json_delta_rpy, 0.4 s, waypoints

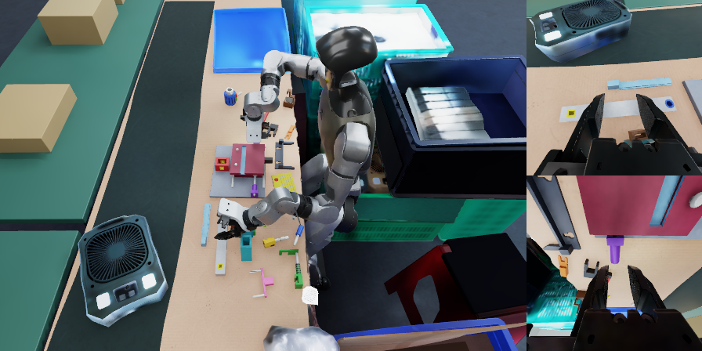R 242 -147 67, -2 -25 -97, 100 -7 0, 25. L 363 236 67, 79 -8 -61, -13 -99 -3, 44. Camera 260 737 948, -3 -61 -79, -100 5 0

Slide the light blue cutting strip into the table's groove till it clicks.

{"right": {"position": {"x": 0.1, "y": 0.1, "z": 0.1}, "grip": 0.32}, "left": {"position": {"x": 18.0, "y": 9.1, "z": -19.4}, "rotation": {"roll": -1.5, "pitch": -0.6, "yaw": 5.7}, "grip": 0.55}}
